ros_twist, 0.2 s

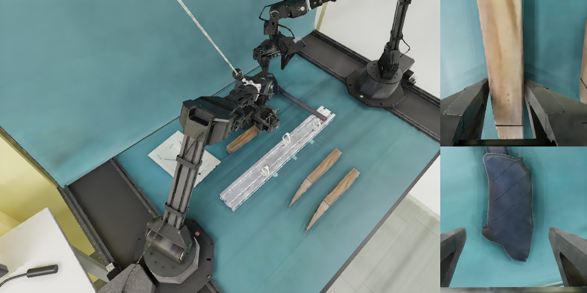R 276 -197 82, -21 3 -98, 26 96 -3, 65. L 157 12 19, 0 1 -100, 100 0 0, 26. Camera -211 496 792, 42 -37 -83, -66 -75 0

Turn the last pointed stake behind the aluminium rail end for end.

right_twist: {linear: {x: -0.004, y: 0.002, z: -0.009}, angular: {x: 0.01, y: 0.06, z: 0.01}}
right_gripper: {position: 0.065}
left_twist: {linear: {x: -0.003, y: 0.003, z: 0.000}, angular: {x: 0.00, y: 0.00, z: 0.03}}
left_gripper: {position: 0.047}
